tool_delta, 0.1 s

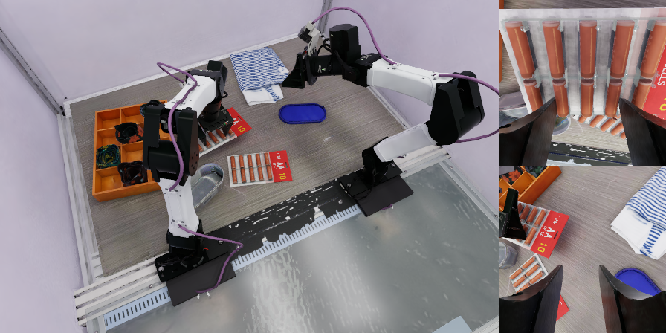R 119 660 710, -86 38 34, 46 30 83, 39. L -119 774 578, -19 96 20, 81 4 59, 71. Camera 873, 0 86 51, 100 0 0

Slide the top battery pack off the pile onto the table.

R489482536517504486481 L519495533492501517490
